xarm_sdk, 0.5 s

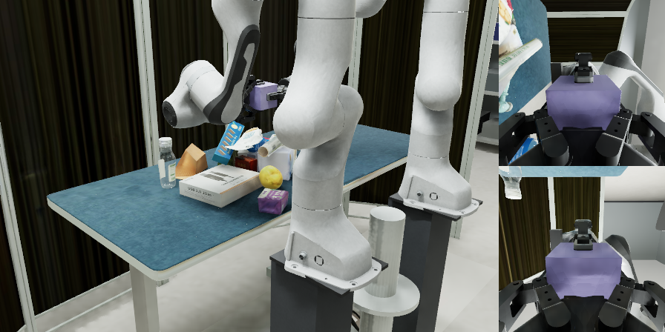R 397 42 290, -3 100 0, -100 -3 0, 67. L 397 44 289, 3 -100 0, 0 0 100, 65. Camera -605 1005 564, 69 -64 -34, -68 -74 0
right.set_servo_cartesian([396.8, 41.7, 289.8, 126.8, 90.0, -141.3])
right.set_gripper_position(673)
left.set_servo_cartesian([397.1, 44.0, 288.7, 89.8, 0.3, 1.9])
left.set_gripper_position(652)

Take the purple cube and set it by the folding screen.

right.set_servo_cartesian([397.1, 41.3, 289.7, 109.2, 89.9, -159.0])
right.set_gripper_position(650)
left.set_servo_cartesian([397.2, 44.1, 288.5, 89.8, 0.2, 2.0])
left.set_gripper_position(850)
